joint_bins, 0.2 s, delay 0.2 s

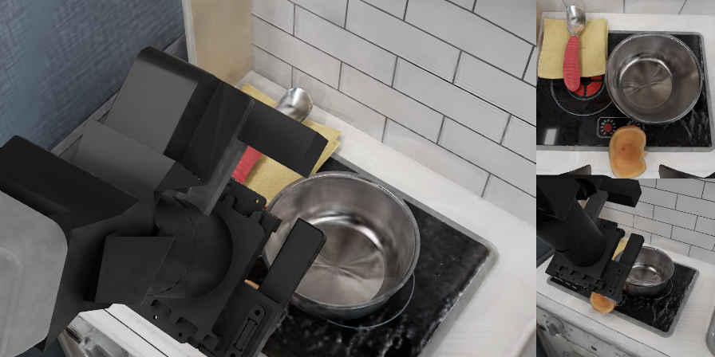R joints 6 78 44 -25 3 4, 290 21 56, 52 -1 -85, 1 -100 2, 74. Camera 102 -170 596, 46 34 -82, 60 -80 0

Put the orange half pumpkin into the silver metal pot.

127 127 126 129 128 128 255
